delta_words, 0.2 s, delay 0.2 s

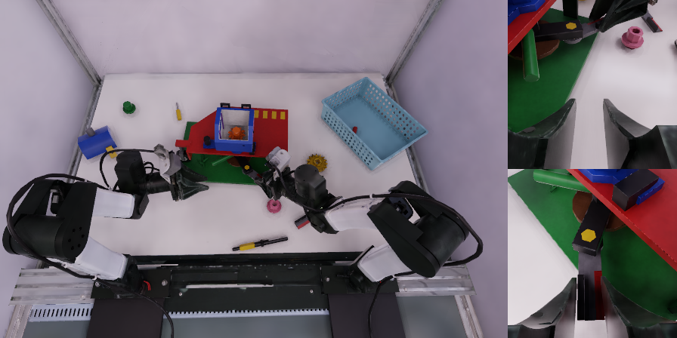R 28 760 371, -73 29 61, 64 1 76, 23. L -138 744 348, 97 11 23, 24 -10 -96, 24. Camera 837, 1 88 47, 100 -1 0

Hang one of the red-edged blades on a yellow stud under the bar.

R right 14 up 1 away 8 tipaway 2 cw 1 close 23 L tipaway 0 close 1
